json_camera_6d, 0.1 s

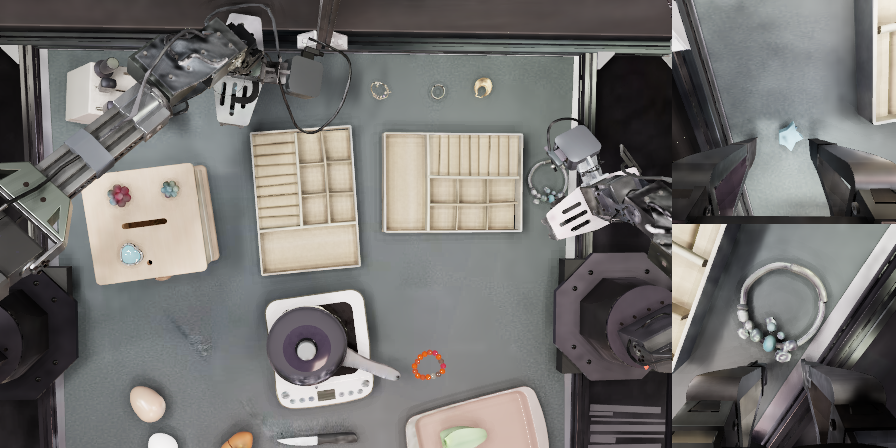R 369 -27 882, -6 -5 100, 88 -48 3, 26. L -139 -211 827, -8 -5 100, -12 99 4, 44. Camera 868, 7 7 -99
{"right": {"position": [0.369, -0.027, 0.882], "rotation": [-0.477, -0.876, -0.076, 0.877, -0.480, 0.028], "gripper": 0.026}, "left": {"position": [-0.139, -0.211, 0.827], "rotation": [0.989, 0.118, 0.090, -0.122, 0.992, 0.042], "gripper": 0.044}}

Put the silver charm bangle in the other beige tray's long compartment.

{"right": {"position": [0.367, -0.025, 0.885], "rotation": [-0.480, -0.874, -0.077, 0.875, -0.483, 0.027], "gripper": 0.023}, "left": {"position": [-0.135, -0.210, 0.823], "rotation": [0.989, 0.119, 0.083, -0.124, 0.991, 0.049], "gripper": 0.044}}
